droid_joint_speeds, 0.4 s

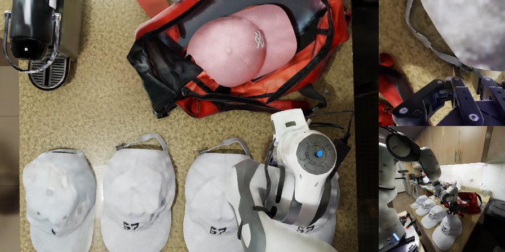R joints -35 25 10 -132 -11 156 -71, 482 -206 27, 1 0 -100, -83 56 0, 21. Camera 510 9 1155, 3 0 -100, -2 -100 0

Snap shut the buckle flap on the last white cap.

[0.00, 0.00, 0.00, 0.00, -0.02, 0.00, 0.00, 0.77]
